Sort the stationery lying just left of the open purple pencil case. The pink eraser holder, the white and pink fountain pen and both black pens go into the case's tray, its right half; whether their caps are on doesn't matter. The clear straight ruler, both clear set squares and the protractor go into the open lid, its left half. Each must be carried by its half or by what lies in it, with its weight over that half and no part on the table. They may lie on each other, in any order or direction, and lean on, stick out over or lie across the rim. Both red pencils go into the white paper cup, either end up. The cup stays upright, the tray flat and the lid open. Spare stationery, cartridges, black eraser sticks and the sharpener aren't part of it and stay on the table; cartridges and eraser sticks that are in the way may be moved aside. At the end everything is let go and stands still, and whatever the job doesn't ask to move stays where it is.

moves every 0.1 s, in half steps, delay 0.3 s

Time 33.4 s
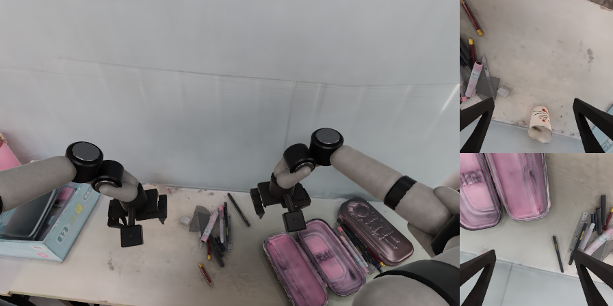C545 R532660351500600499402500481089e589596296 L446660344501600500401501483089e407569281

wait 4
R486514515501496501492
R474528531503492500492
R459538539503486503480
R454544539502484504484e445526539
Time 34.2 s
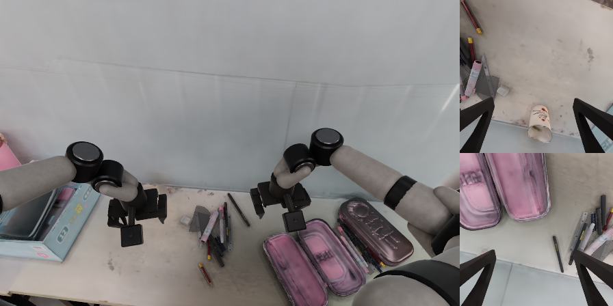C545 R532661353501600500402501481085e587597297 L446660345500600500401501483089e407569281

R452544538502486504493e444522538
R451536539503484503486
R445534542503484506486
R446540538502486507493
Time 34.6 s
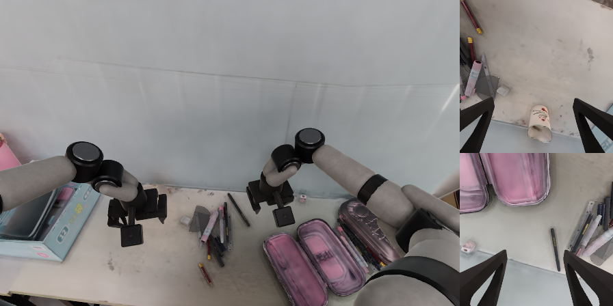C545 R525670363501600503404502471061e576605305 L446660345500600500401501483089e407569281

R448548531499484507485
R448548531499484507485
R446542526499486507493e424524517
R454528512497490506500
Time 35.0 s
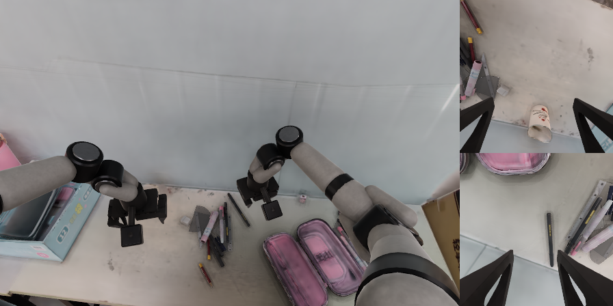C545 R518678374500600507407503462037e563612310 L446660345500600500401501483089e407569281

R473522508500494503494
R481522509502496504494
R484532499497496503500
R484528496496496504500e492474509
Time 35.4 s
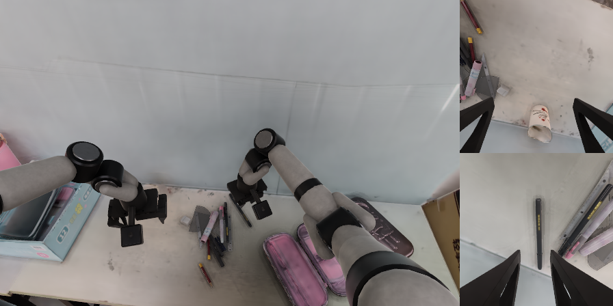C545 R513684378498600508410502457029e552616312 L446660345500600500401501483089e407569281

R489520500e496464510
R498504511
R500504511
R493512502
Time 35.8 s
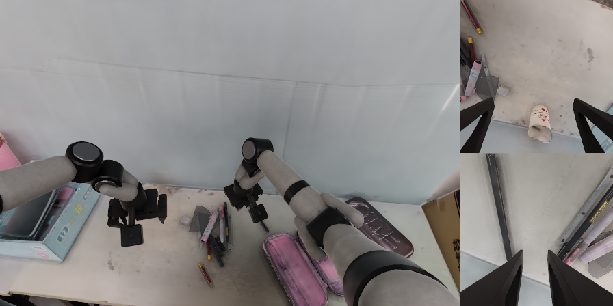C545 R509690377496600505411499454027e549615313 L446660345500600500401501483089e407569281

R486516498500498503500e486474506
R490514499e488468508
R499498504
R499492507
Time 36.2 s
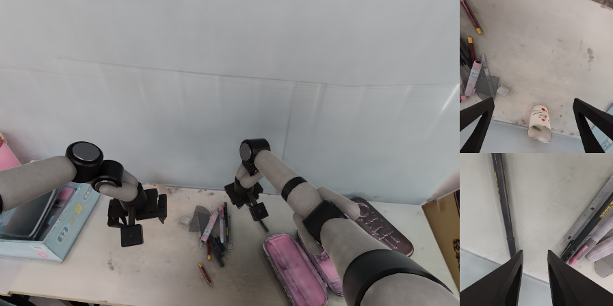C545 R510693379497600507411501455027e547611314 L446660345500600500401501483089e407569281

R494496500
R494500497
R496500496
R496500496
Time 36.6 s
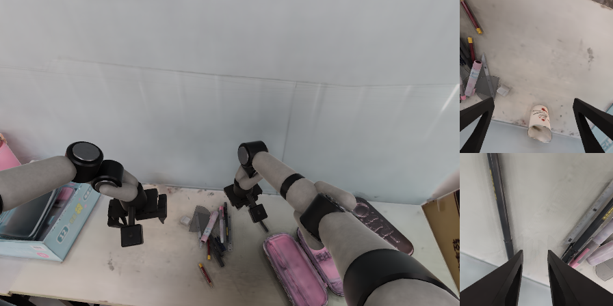C545 R510693379497600508411501455027e546608315 L446660345500600500401501483089e407569281

hold
R508502494
R522502491
R541504488
R552508485e542486492
R546508485e536480493
R530498497
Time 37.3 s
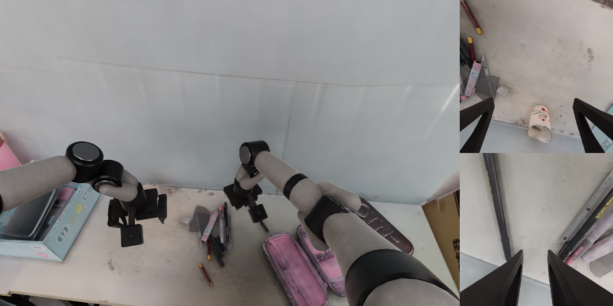C545 R512692378495600508411499455027e550608314 L446660345500600500401501483089e407569281

R523492505
R517496499
R518500495
R521502495
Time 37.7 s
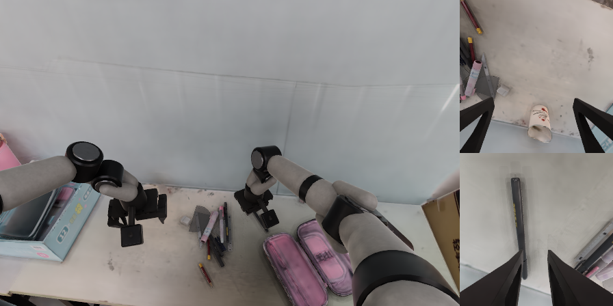C545 R518693375495600506411499455027e556607313 L446660345500600500401501483089e407569281

R518502495
R518502495
R518502495e510488498
R513502498e506488500
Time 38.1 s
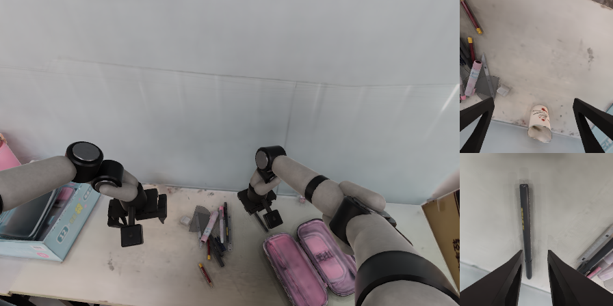C545 R521693375495600507411499455027e558606312 L446660345500600500401501483089e407569281

R506496503
R506496505
R503498503
R504498501
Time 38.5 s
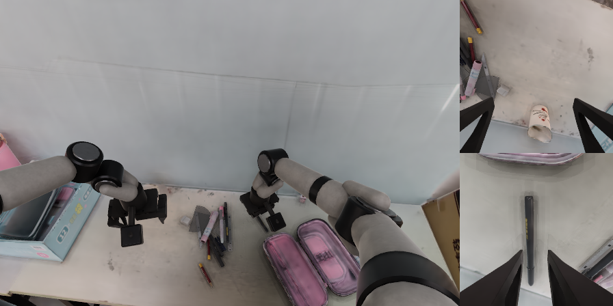C545 R522694373496600507411499454027e560606312 L446660345500600500401501483089e407569281

R504498501
R504500501
hold
hold
hold
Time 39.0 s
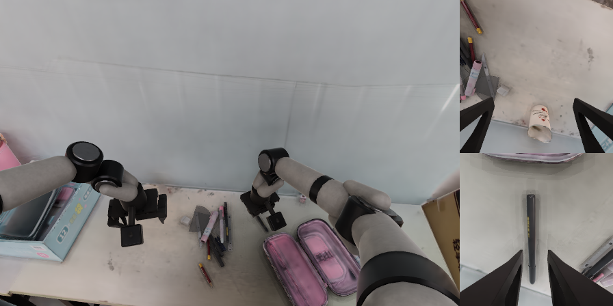C545 R523694373496600507411500455027e560605312 L446660345500600500401501483089e407569281

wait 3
R500504503
R503510506
R504516504
R496512502
R491514498
R493516499
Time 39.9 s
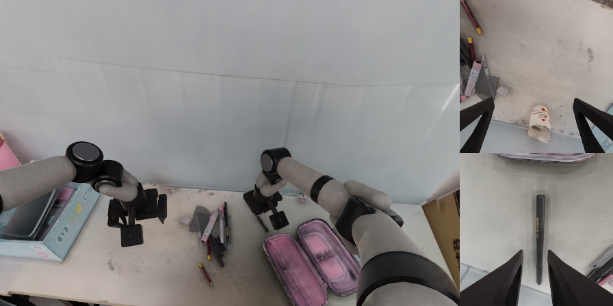C545 R525695375497600508410501456027e560606312 L446660345500600500401501483089e407569281

R494516497
R494516497
R494516497
R494516497
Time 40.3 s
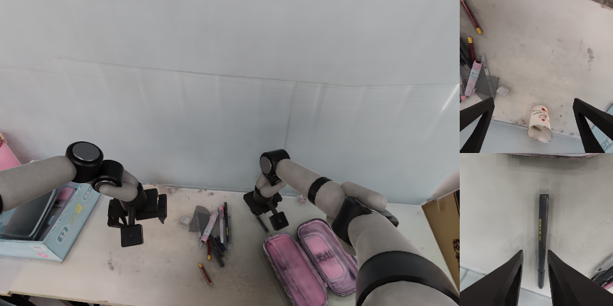C545 R525697375497600508410500456027e558607312 L446660345500600500401501483089e407569281

R493516496
R493518496
R493516496e483494504
R496518496e480494504
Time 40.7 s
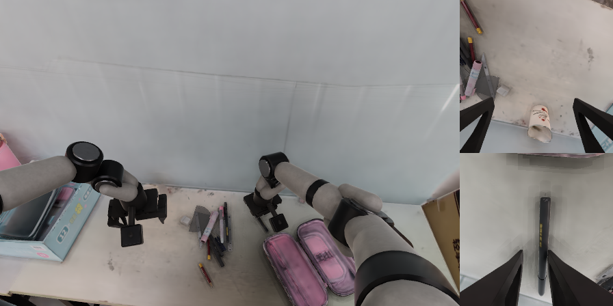C545 R525699375497600508410500456027e557607312 L446660345500600500401501483089e407569281

R500500500
R500500500
R499500499
R494500497
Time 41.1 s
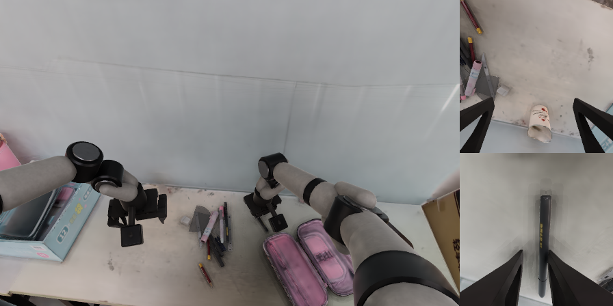C545 R525700376496600508410500456027e555606313 L446660345500600500401501483089e407569281

R498502496
R494502492
R490504488
R492504490499496499472
R500502494499498499472
R500502494499498499488
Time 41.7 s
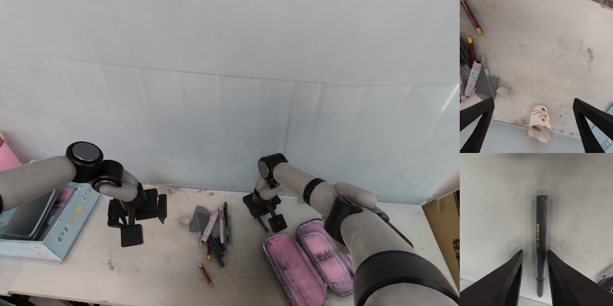C545 R524700375495600508410499456027e555606313 L446660345500600500401501483089e407569281

R498504496499498499492
R500504494499498499492
R498504496499498499492
R504486490
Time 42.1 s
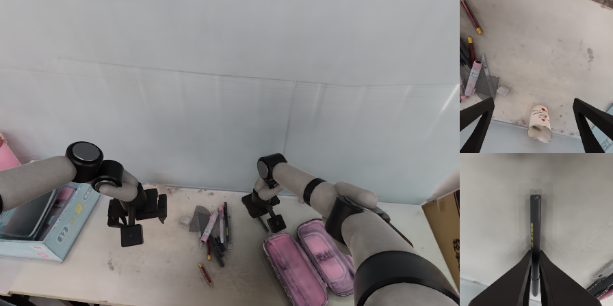C545 R523700375495600508410499456008e556606313 L446660345500600500401501483089e407569281

R509468481
R512450487
R518436501
R511460502
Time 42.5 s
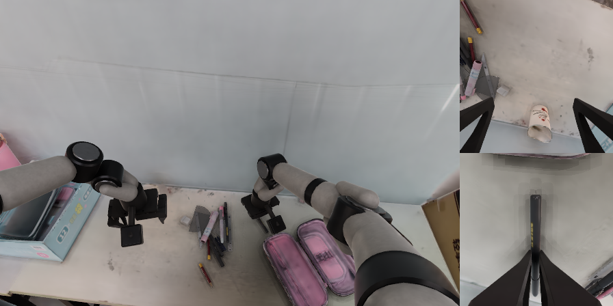C545 R522698372494600506411498454008e558604312 L446660345500600500401501483089e407569281

R504486501
R503502497
R501504496
hold
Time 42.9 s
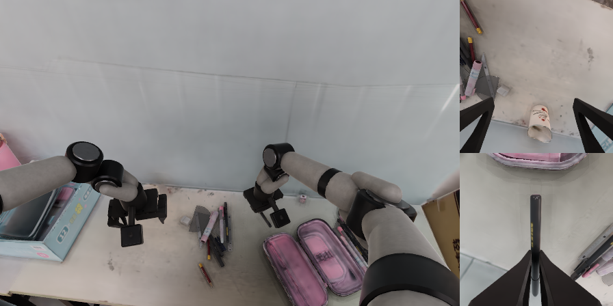C545 R525689373495600508411499455008e563600311 L446660345500600500401501483089e407569281

hold
R516488485
R533474470
R555476464
R565478467504506498492
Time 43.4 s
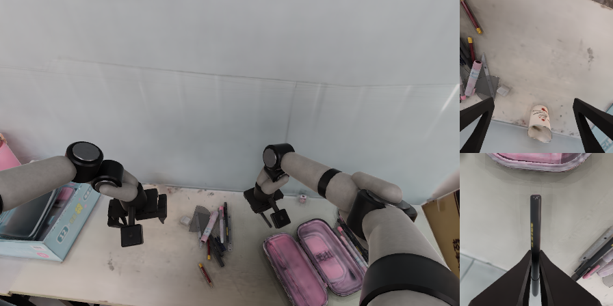C545 R524689371495600506411498454008e566599310 L446660345500600500401501483089e407569281

R565484462504506498492
R543490477
R542494481501504499492
R544496470501504501492
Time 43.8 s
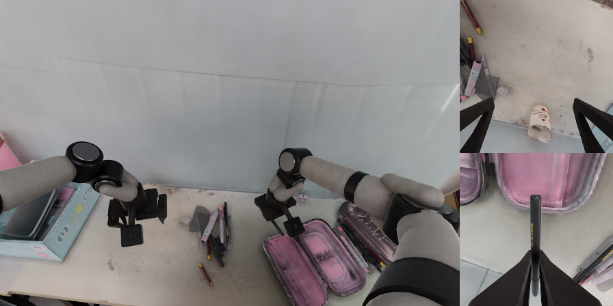C545 R535686361496600506411499455008e576594304 L446660345500600500401501483089e407569281

R555496455501504501492
R544498473
R537494477501504501492
R537492469502504504492
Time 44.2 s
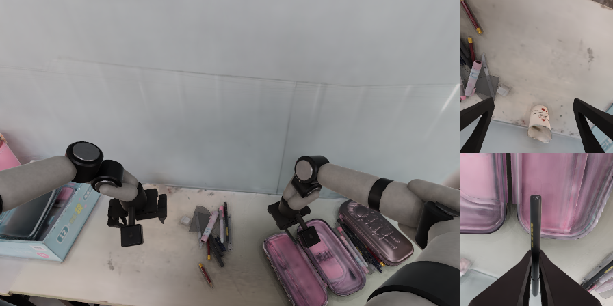C545 R544685354497600507410500457008e584591298 L446660345500600500401501483089e407569281

R555496455
R546498474
R537498477501504499492
R538498467
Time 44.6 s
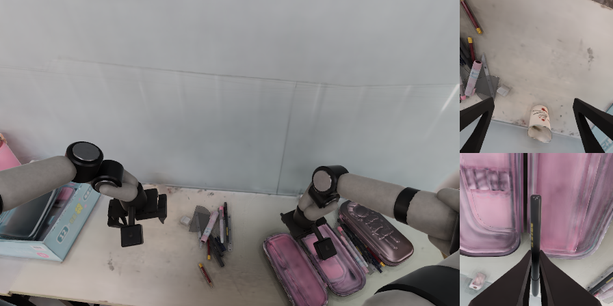C545 R553685347496600506409499459008e591587291 L446660345500600500401501483089e407569281

R552498455501504501492
R544496475
R526512486
R516526488
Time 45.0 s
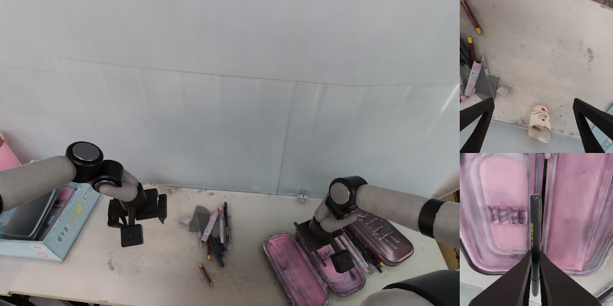C545 R561685339497600506408500461008e595584285 L446660345500600500401501483089e407569281

R515530481
R513522482499502501492
R504518498
R500518503
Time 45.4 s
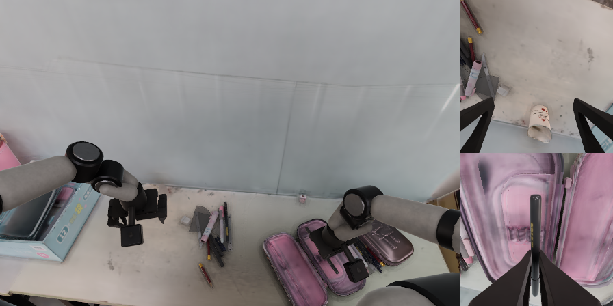C545 R567689336497600507407500462008e597583281 L446660345500600500401501483089e407569281

R499518504
R502518504
R497516506
R497516506
